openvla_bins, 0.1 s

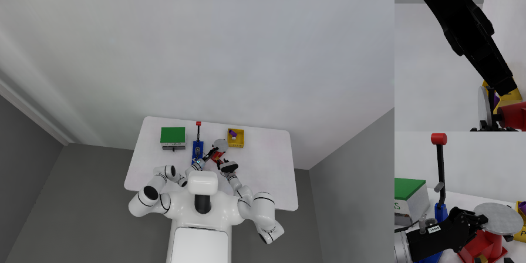R 159 194 1337, -20 -38 90, 97 -20 12, 35. L 133 119 1388, 71 -55 44, -7 56 82, 6. Camera 1379, 0 -51 -86

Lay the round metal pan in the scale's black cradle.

128 128 128 128 128 128 144 128 129 130 128 127 128 98
